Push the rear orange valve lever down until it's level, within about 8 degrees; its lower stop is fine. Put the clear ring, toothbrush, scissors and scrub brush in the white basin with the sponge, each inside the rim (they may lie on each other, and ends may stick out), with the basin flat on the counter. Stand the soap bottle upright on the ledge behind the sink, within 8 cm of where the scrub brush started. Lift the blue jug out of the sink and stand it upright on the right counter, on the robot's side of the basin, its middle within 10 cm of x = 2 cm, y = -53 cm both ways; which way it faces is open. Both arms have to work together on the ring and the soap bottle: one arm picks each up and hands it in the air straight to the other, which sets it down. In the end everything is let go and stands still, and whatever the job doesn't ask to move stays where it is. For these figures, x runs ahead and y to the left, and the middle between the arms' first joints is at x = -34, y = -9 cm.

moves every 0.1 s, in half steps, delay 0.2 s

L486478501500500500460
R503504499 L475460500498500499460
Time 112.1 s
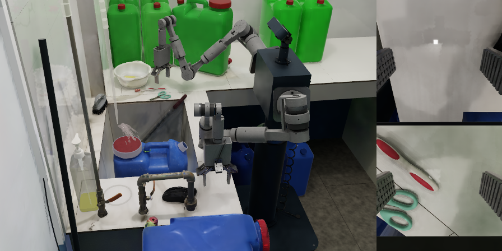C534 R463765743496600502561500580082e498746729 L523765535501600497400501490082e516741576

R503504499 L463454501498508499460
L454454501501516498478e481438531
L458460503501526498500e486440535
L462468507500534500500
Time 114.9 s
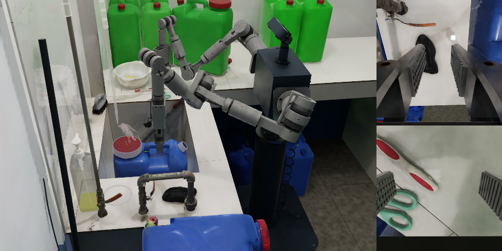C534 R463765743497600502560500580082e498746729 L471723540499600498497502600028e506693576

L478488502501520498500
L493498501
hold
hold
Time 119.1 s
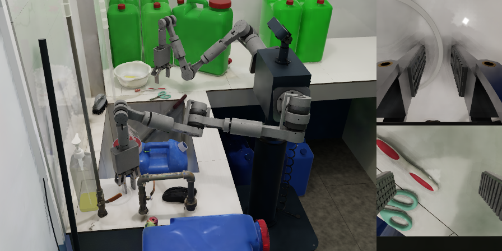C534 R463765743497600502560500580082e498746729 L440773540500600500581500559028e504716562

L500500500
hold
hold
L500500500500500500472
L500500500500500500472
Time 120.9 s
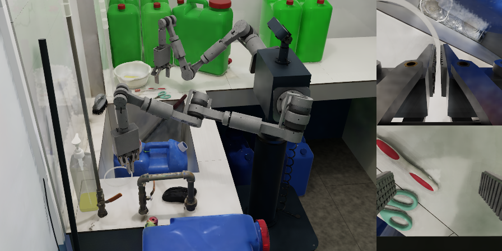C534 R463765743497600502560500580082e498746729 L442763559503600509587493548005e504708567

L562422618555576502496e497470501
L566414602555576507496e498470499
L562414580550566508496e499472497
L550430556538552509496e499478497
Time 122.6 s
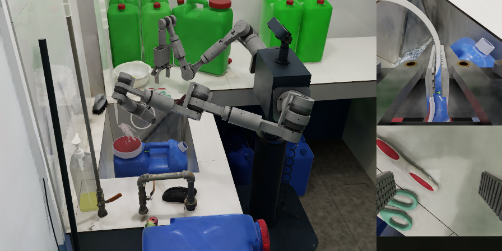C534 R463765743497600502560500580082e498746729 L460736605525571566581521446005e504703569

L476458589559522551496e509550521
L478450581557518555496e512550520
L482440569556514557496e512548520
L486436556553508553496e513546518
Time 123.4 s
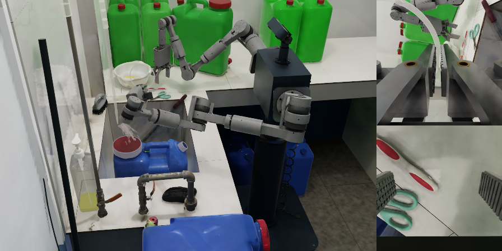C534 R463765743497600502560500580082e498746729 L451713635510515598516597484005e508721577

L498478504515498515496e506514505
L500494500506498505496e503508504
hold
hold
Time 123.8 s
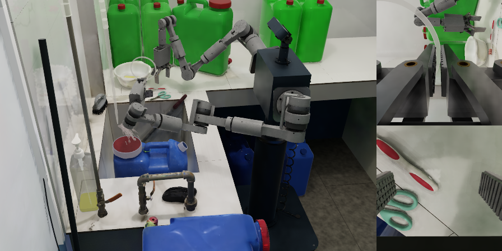C534 R463765743497600502560500580082e498746729 L450706637508500600500600500005e510725578

hold
hold
R498480487500500500460
R495458475500500500460
R488440453500500500461
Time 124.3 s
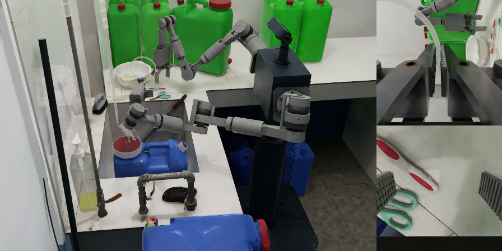C534 R463765743497600502560500580078e498744728 L450706637507500600500600500005e510726579

R484432440500500500480e487430434
R485432433487498502500e490424429
R486436427473498504505
R486440432467498503500
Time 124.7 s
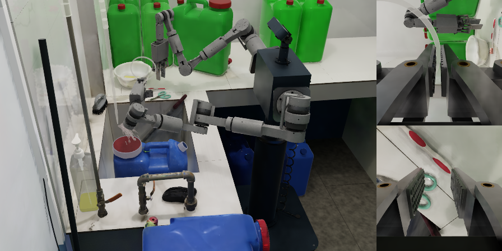C534 R461751731497600498560503580031e495732720 L450706637507500600500600500005e510726579

R487440434464498504500
R487440434464498504500e499430459
R487442434464498504500e503430461
R489442431462498503500
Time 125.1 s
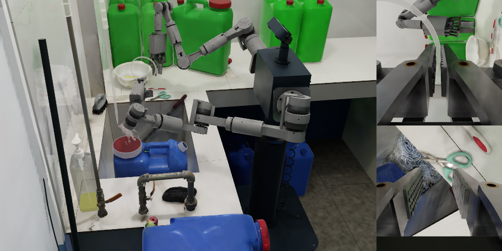C534 R458740719495597477560522577032e493720713 L450706637507500600500600500005e510726579

R487442434464498504500
R487442434464498504500
R488442433464498504500
R488442433464498504500e501474494
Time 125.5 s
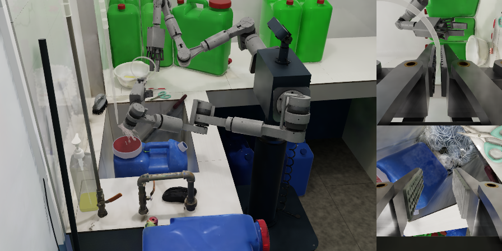C534 R455728705493587452558543569032e494708707 L450706637507500600500600500005e510726579

R488442433465498502500e494502511
R487448439465498502500
R487448439465498502500
R488448437465498502500
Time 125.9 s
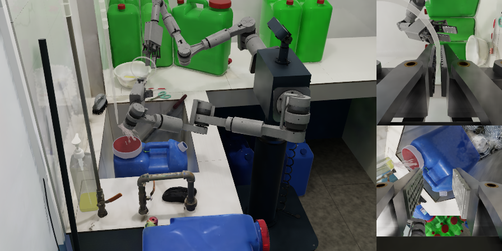C534 R452715690492571430555562556032e494703705 L450706637507500600500600500005e510726579

R488448437464498504500
R488448437464498504500
R490450438465498502500
R491448436465498502500
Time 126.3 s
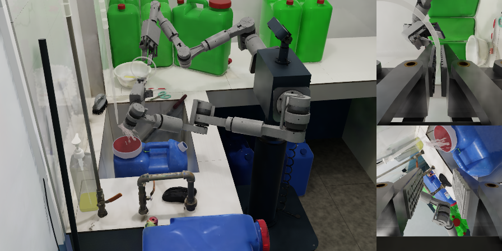C534 R450703677491549413553576538032e494707706 L450706637507500600500600500005e510726579

R489448435465498502500
R489450435465498502500
R489450435465498502500
R490450438467498503500
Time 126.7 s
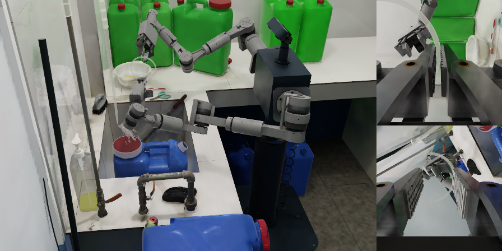C534 R447689661491521403551585514032e497713701 L450706637507500600500600500005e510726579

R491452439467498503500
R496476464482498500500
R501498489
hold
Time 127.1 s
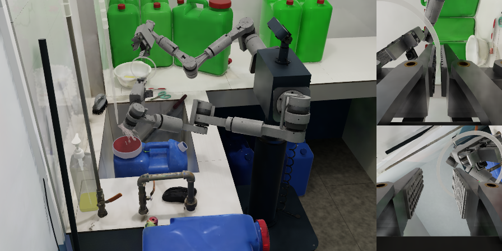C534 R445681650493500400549587496032e501717696 L450706637507500600500600500005e510726579

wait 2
R497498471e508498489
R494500418e526498464
R498502404e530498459
R507500447e516498479
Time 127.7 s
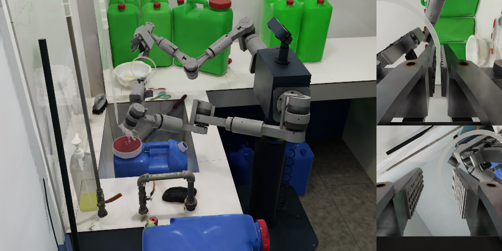C534 R443681646492500400550587496032e503717694 L450706637507500600500600500005e510726579

R504500488
hold
hold
hold
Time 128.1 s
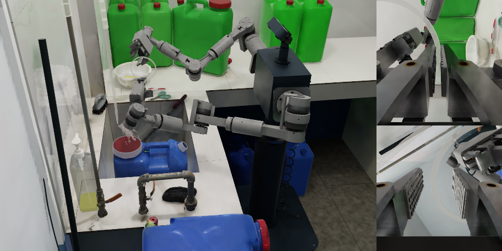C534 R444682636493501400550586497032e506717690 L450706637507500600500600500005e510726579

R500500500499500502467
R500500500499500502467
R500500500500500500477
hold
hold
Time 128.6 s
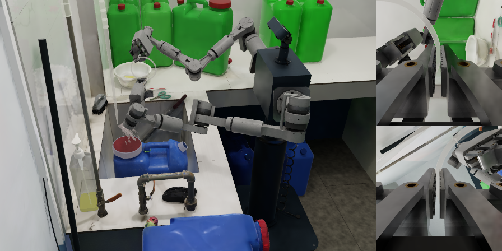C534 R444681636493500400549587497003e506717690 L451706637507500600499600500005e510726579

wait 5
L500500500500500500540
L500500500500500500540
L500500500498500499540
L500500500500500500530
L500500500500500500516
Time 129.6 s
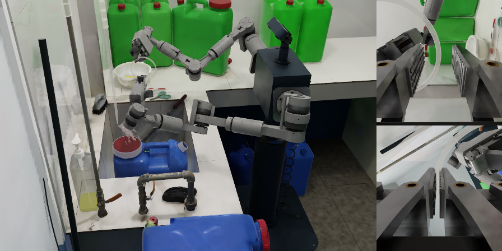C534 R444681636493500400550587497003e506717690 L451706637507500600500600500037e510726579

L500500500500500500508
hold
hold
hold
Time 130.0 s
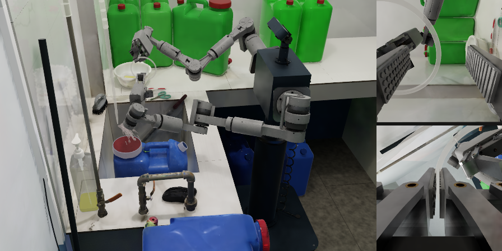C534 R444681636493500400550587497003e506717690 L451706637507500600500600500059e510726579

hold
L505484482
L509470462
L516462452501496494500
L522458453505490487500e507530490
L523460460508484481500e518552500
L525476466506480476500
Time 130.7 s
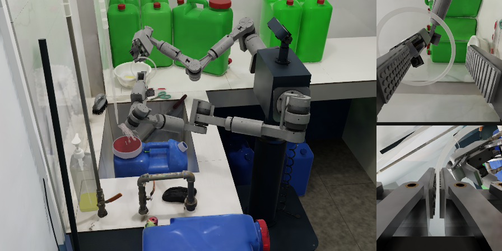C534 R444681636493500400550587497003e506717690 L453699629505498600504600502059e510726578

L527472469509478475500
L529472470509478475500
L529472470509478475500e521546502
L529470470509480475500e520548488
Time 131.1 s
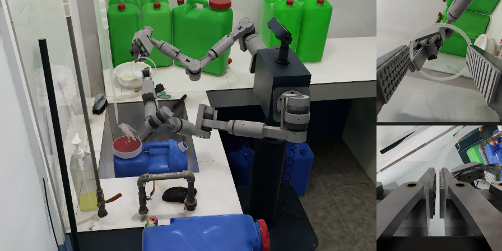C534 R444681636493500400550587497003e506717690 L459691622489492599521597510059e514734581

L531478471507480474500
L531472471508478472500
L532470474509478475500e508518493
L532468474508478477500e504520480
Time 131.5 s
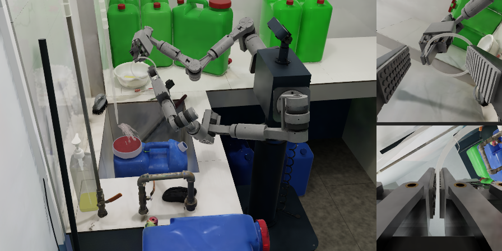C534 R444681636493500400550587497003e506717690 L466685614469490595541588523059e517741582

L519488485503488486500
L505496496
hold
hold
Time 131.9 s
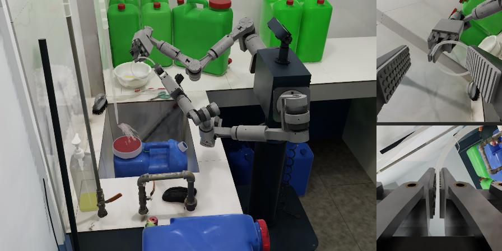C534 R444681636493500400550587497003e506717690 L470681611460491591548582530059e518743581

R495506502503500499497e495498504
R480522508513502498497e488496514
R460544520522508496497e478494525
R443562536531512493497e472492535
R430580556540516492497e464488547
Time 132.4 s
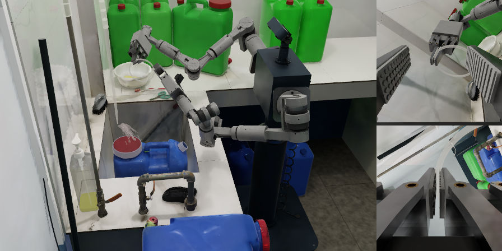C534 R441685637491507401551586501003e504716692 L470681611460491591548582530059e518743581

R419594582548520491497e459484557
R414602608551524489497e459480564
R414606638555526486497e457476572
R419602667558530483497e459472578
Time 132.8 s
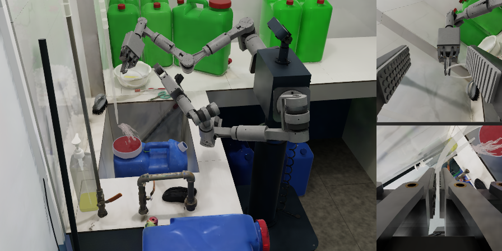C534 R423707654478543412560577523003e496713704 L470681611460491591548582530059e518743581

R429594695560532484497e463470582
R445582713558534483497e468470583
R462566722555534481497e473470581
R479550724553534481497e477468578
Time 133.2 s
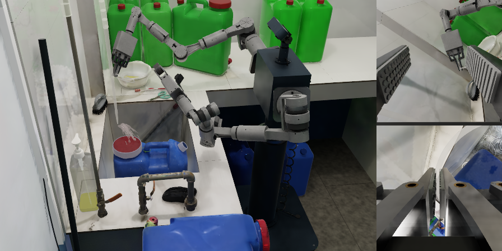C534 R409726688470575441574558536003e489708718 L470681611460491591548582530059e518743581

R497532713548532482497e483470570
R509518690540528485497e488474561
R514508659532524487497e494478551
R515500617523518490497e496484538
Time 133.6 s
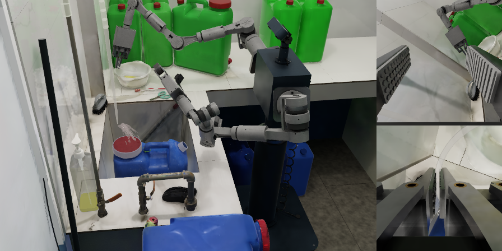C534 R406736734472594481589533533003e485702733 L470681611460491591548582530059e518743581

R512498567514510494497e498490521
R505498525505504498497e500498509
R500500504
hold
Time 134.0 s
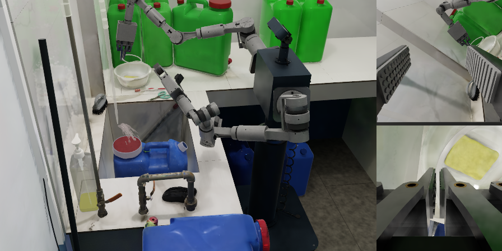C534 R409736755477597498594523527003e484699740 L470681611460491591548582530059e518743581

hold
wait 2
R498532499e502526496
R496600498e506584489
R502654501e515626488
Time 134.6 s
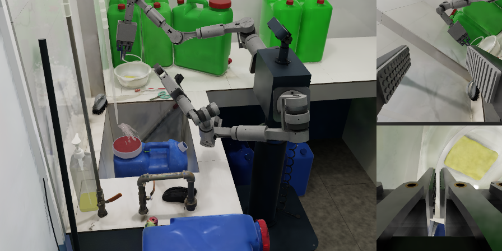C534 R408737755476597498593524526003e484704740 L470681611460491591548582530059e518743581

R510634503e519606490
R510564503e510550494
R504514500
R500500500
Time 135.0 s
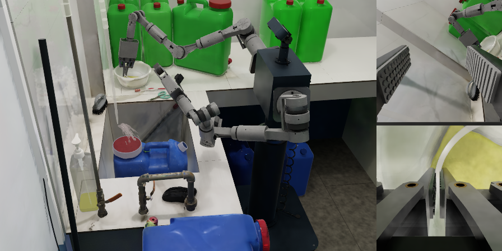C534 R410761755478598498594522526003e486719738 L470681611460491591548582530059e518743581

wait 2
R500508500
R500514500
R500516500
R500518500
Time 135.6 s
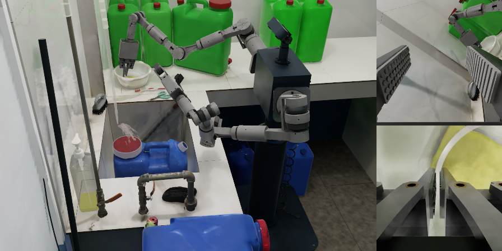C534 R409762755477597498594522527003e486721738 L470681611460491591548582530059e518743581

R498510499500498500519
R500504500500498500519
R500500500500500500517
R500500500500500500505
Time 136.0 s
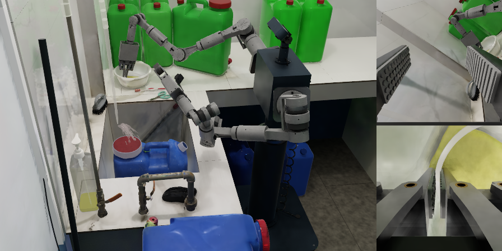C534 R409764755477597498594523527010e487722738 L470681611460491591548582530059e518743581

hold
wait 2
R501474498
R504448497500504500500
R511424488499518497513
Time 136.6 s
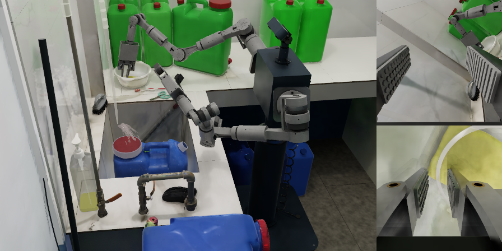C534 R409764755478597498594522527020e487721738 L470681611460491591548582530059e518743581

R519410481497530496513
R531408467496534495510
R542414459496534495500
R545426454497532496500
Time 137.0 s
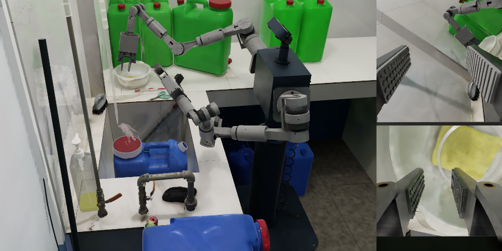C534 R413749752480598500597520511031e485712735 L470681611460491591548582530059e518743581

R548438451497530496500
R527466469498516499500
R505490491
hold
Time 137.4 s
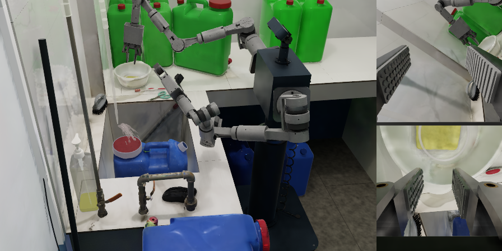C534 R423734744483599502598517488031e486704728 L470681611460491591548582530059e518743581

hold
R503504495498504499500e502504496
R511516483499512497500e506514485
R523530469497524496500e511530467
R535544455496536495500e517542455
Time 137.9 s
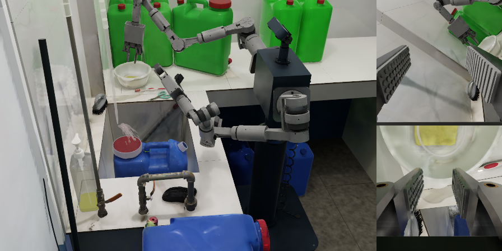C534 R424735742483599502597517483031e487705724 L470681611460491591548582530059e518743581

R547554445495544493500e524552445
R558560438495548493500e533556438
R566562435495552493500e539558435
R571562433494554490500e542556436
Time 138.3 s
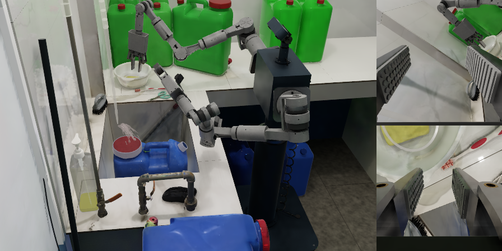C534 R431743733487599503589513457031e490713716 L470681611460491591548582530059e518743581

R574558437494552490500e544550442
R569550446496546491500e544544446
R563540454495540493500e539536455
R550530465497532494500e533528468
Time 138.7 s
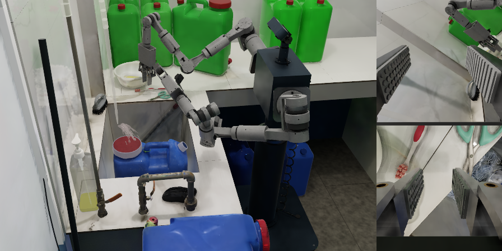C534 R446756720495600502565505424031e499724704 L470681611460491591548582530059e518743581

R531520480497518496500e519516481
R512508490e509506491
hold
hold
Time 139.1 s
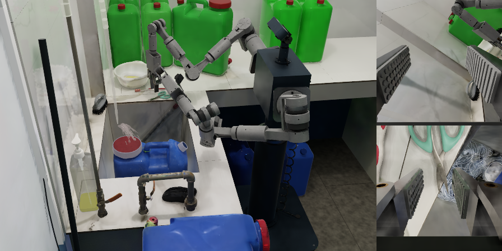C534 R455761714499600500550500413031e504729697 L470681611460491591548582530059e518743581

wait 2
R499522502e507514499
R503562504500498500500e522542498
R507570504e526548498
R508538502e514526499
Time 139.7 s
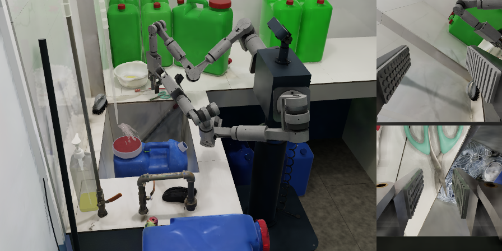C534 R455765714499600499550500413031e505731697 L470681611460491591548582530059e518743581

R502510501
hold
hold
hold
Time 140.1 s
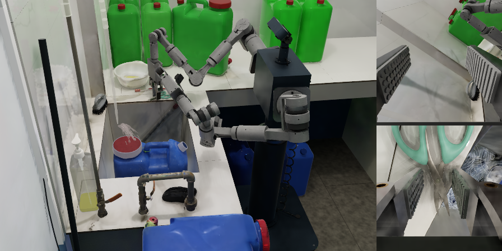C534 R456772715500600499550500413031e508737698 L470681611460491591548582530059e518743581

R500502500
R500504500
R500506500e494520524
R500506500e492526532
R500504504
R501504503
R500504500e494516524
R500504500e492520532
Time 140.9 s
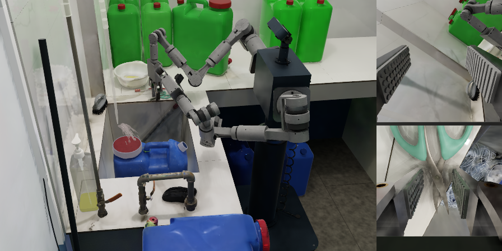C534 R456773714499600499551500414031e507739701 L470681611460491591548582530059e518743581

R499506506
R500504504
R502504501
R500504500e495514527
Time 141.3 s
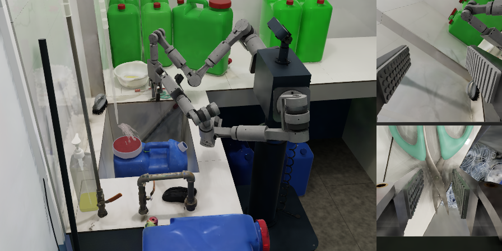C534 R456774714499600499550500414031e506742705 L470681611460491591548582530059e518743581

R500500500
R500500500
R500500496
hold
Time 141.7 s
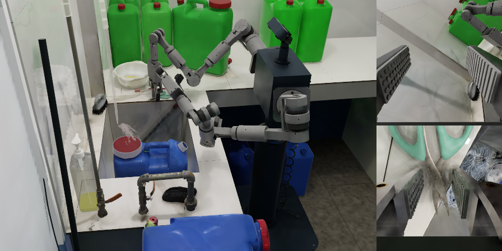C534 R456774714499600499550500414031e506743708 L470681611460491591548582530059e518743581

hold
hold
R500498500500500500468
R500498500500500500468
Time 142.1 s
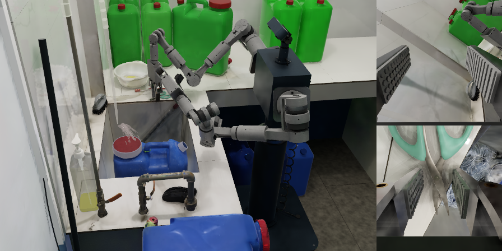C534 R456774714499600499550500413031e506743708 L470681611460491591548582530059e518743581

R497472505500500500478
R493446510500500500490e468470526
R478430525499486502490e456460545
R471426539500472504490
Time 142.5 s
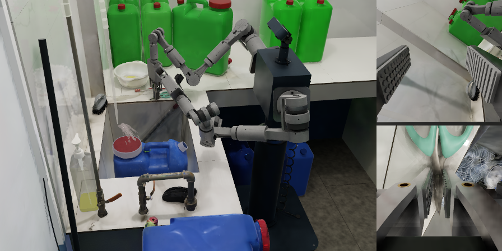C534 R456769714500600499550499414010e503740710 L470681611460491591548582530059e518743581

R464428547502466505490
R461432549502464505490
R459436553502464505490
R458440555502464505490
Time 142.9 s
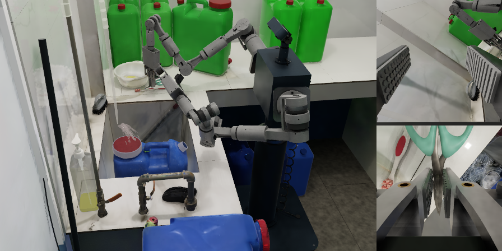C534 R450756722497600499568501426010e495732719 L470681611460491591548582530059e518743581

R456442558502464505490
R455444560502464505490e477440544
R458448559502466505490e480440542
R458448555500466504490
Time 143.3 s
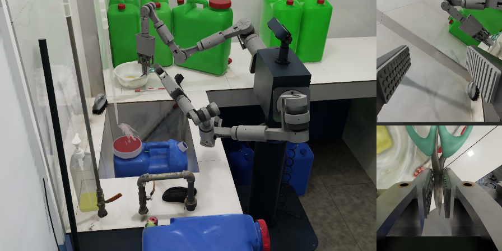C534 R440743734494600499588505452010e487719732 L470681611460491591548582530059e518743581

R475470534501482503490
R494490511
hold
hold
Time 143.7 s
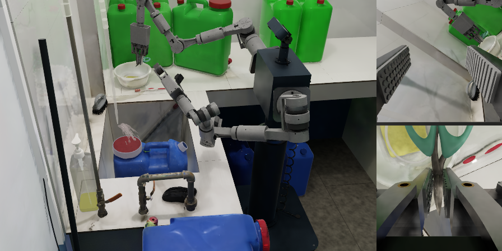C534 R434736742491600499593508465010e485711738 L470681611460491591548582530059e518743581

hold
R485512512500496500490e499500506
R451544533502488501490e499504520
R433570546502484501490e499508529
R448560538500488500490e499506524
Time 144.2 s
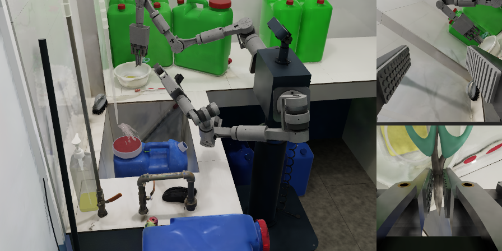C534 R431738743491600499594508468010e485711738 L470681611460491591548582530059e518743581

R480528517e499502511
R498504504
hold
hold
